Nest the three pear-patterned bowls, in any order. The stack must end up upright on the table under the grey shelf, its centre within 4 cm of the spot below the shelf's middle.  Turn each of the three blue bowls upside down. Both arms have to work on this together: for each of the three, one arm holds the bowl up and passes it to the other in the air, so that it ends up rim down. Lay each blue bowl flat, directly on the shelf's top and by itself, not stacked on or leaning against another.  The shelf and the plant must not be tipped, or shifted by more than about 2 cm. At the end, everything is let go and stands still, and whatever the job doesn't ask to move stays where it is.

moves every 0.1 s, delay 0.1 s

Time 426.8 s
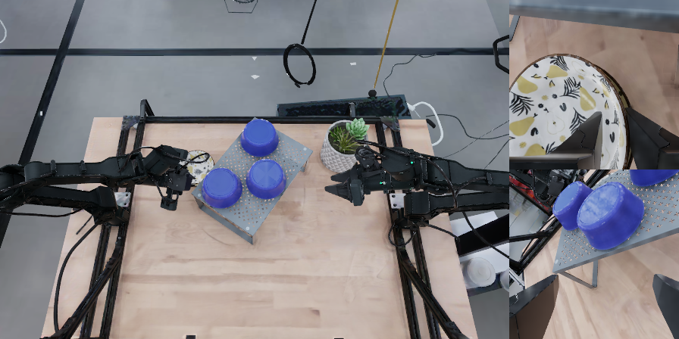C565 R541700336411544510539564566066 L445737353557580522480539410016

hold
hold
L495490498
L490479496
L472469498497504508500
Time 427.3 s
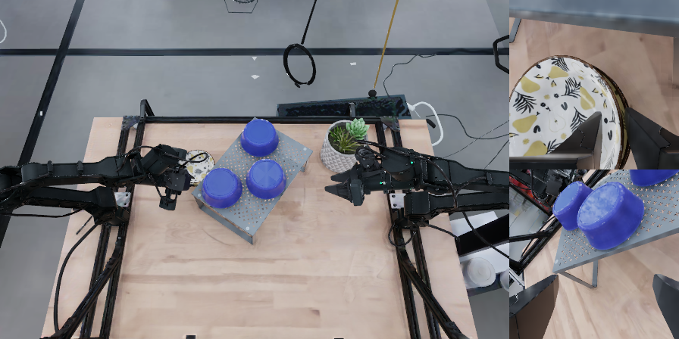C565 R541700336411544510539564566066 L445736353557579521480539410016

L456464501495509515500
L452483517485512516500
L456505532476512512500
L481524544474513498500
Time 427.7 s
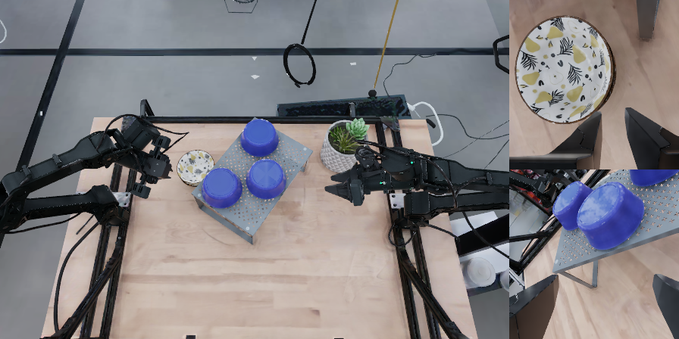C565 R541700336411544510539564566066 L428726356544590502464519409016

L501534549478514488500
L510530541486510486500
L508521529492507488500
L504510513496503494500
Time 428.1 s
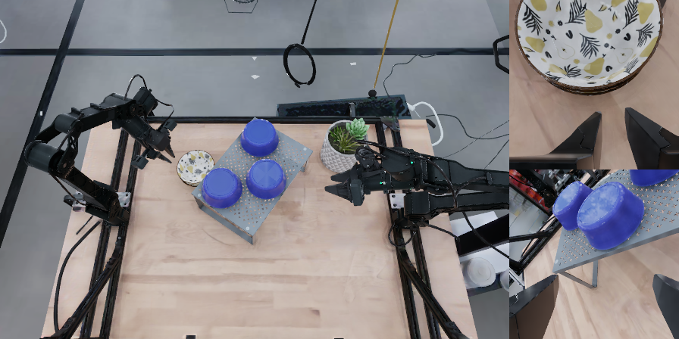C565 R541700336411544510539564566066 L427738373552580471450500413016

L502503505
hold
hold
hold
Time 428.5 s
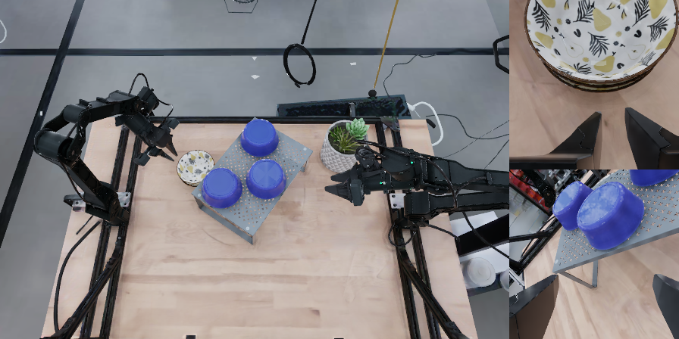C565 R541700336411544510539564566066 L428739375554578468448500414016

hold
L501505500500500500525
L502510499500500500525
L505516497499500499516
L509518497
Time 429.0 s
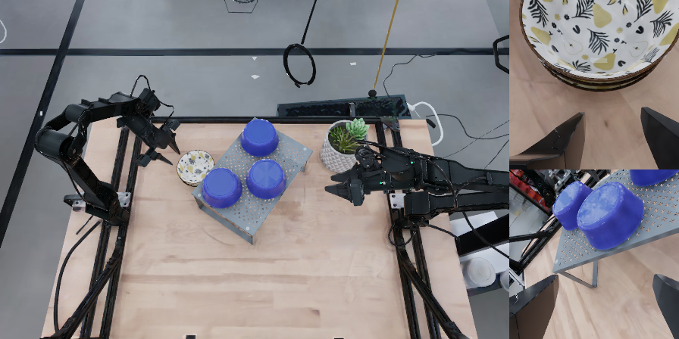C565 R541700336411544510539564566066 L428741375554578468448500414039

L515513496498500496500
L520508495497500494500
L523503494495500492500
L525500493495500491500
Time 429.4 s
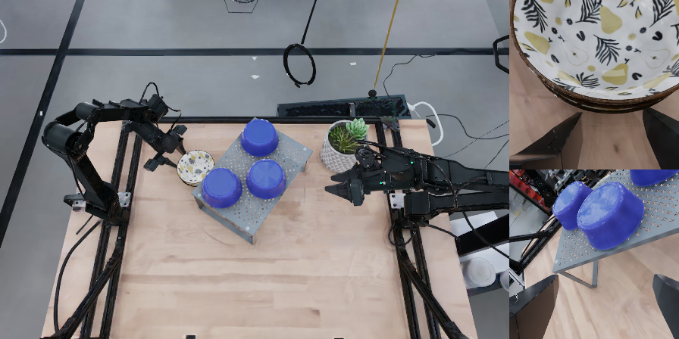C565 R541700336411544510539564566066 L435747373558573465449500414042

L530499492494501490500
L533498492493501488500
L534498492493500488500
L534498492493500488500
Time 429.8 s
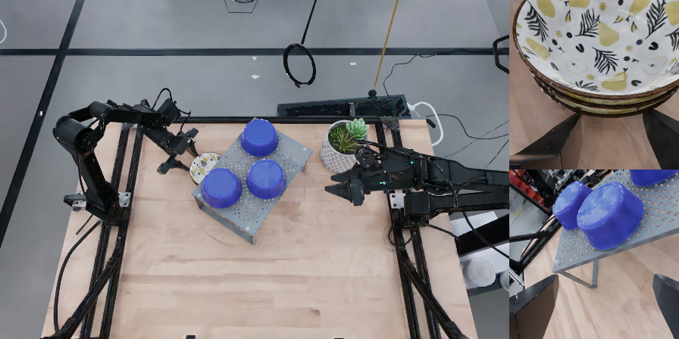C565 R541700336411544510539564566066 L447747370568561459448500414042

L535498492493500488500
L534498491493500488500
L534498491493500488500
L534498492493500488500
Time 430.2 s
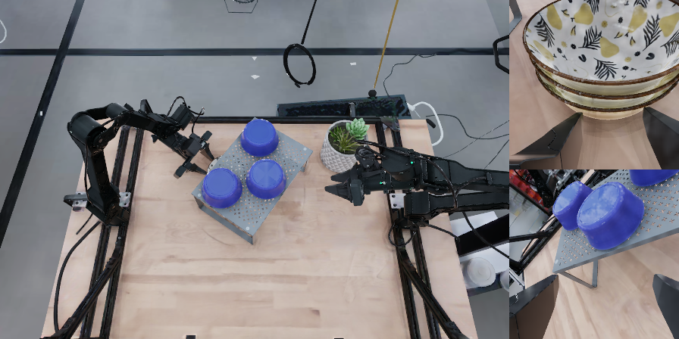C565 R541700336411544510539564566066 L461747367577545455449501414042

L534498492493501488500
L534498492493501488500
L530498492494500489500
L525498493494500491500
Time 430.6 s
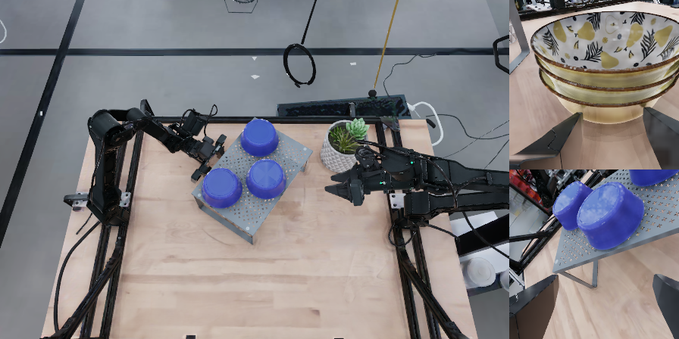C565 R541700336411544510539564566066 L475747365583527452450501414042

L518498495495501494500
L513499496497501495500
L506499498499501497500
L502499499
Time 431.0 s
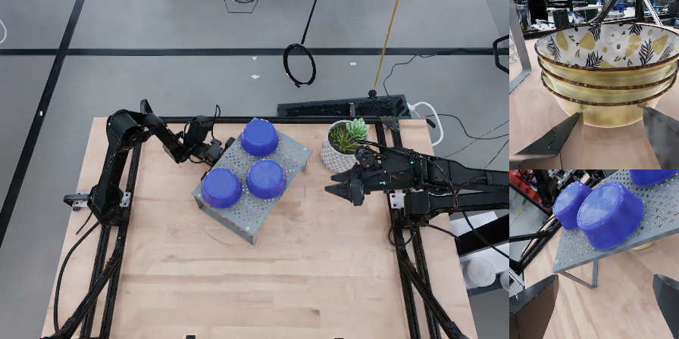C565 R541700336411544510539564566066 L482746363585517450450501414042

hold
hold
hold
hold
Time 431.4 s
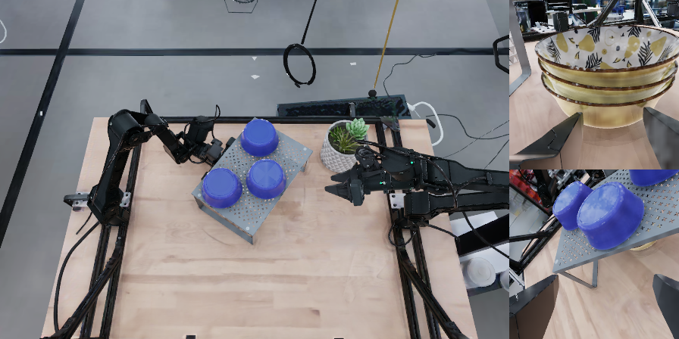C565 R541700336411544510539564566066 L482746363585517450449501414042

L492500502502499503539
L485501504504498506539
L470502507507498511526
L459501510509499514507
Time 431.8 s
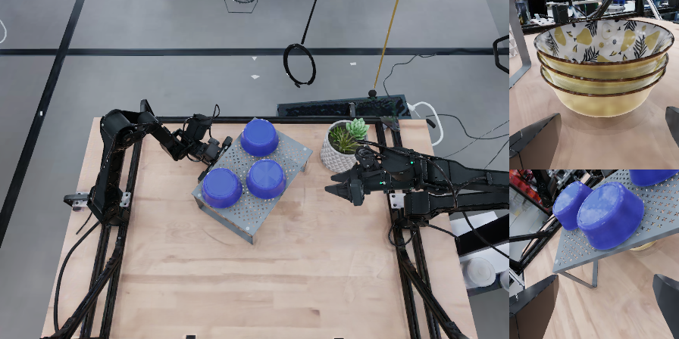C565 R541700336411544510539564566066 L478746364584523452450501413077

L454496511509500516500
L455493510509500516500
L466493508507501512500
L476495505504501508500
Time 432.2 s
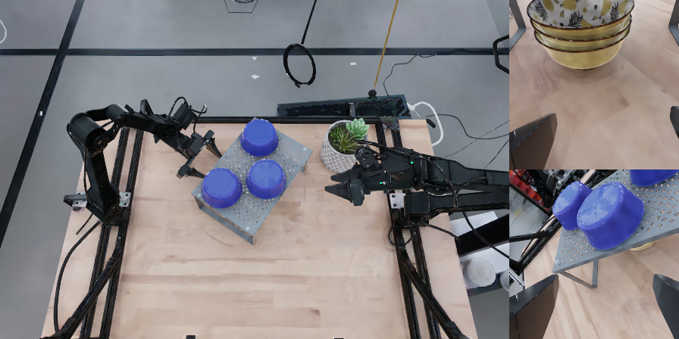C565 R541700336411544510539564566066 L462745367578544455450501414080

L489497502502501504500
L496500500
hold
hold
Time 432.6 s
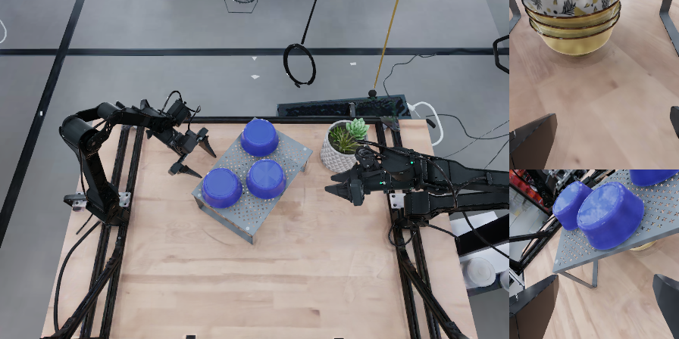C565 R541700336411544510539564566066 L455743368574551456448500414080

hold
hold
hold
hold
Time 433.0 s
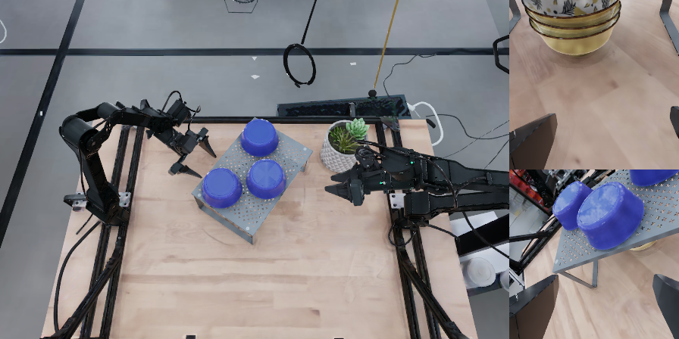C565 R541700336411544510539564566066 L455743368574551456448500414080

hold
hold
hold
hold
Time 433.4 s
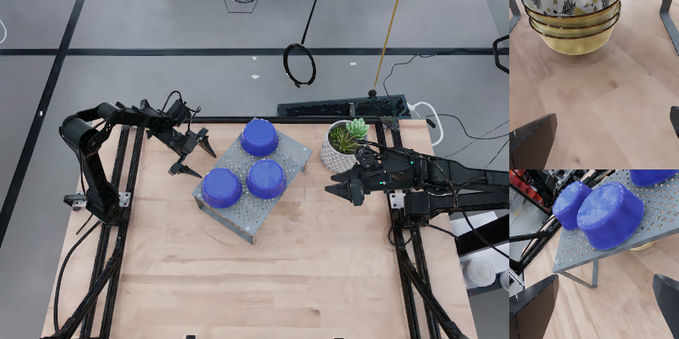C565 R541700336411544510539564566066 L455743368574551456448500414080

hold
hold
hold
hold
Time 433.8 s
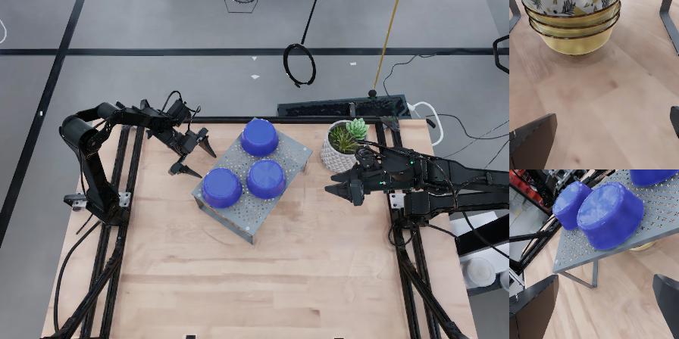C565 R541700336411544510539564566066 L455743368574551456448500414080

done
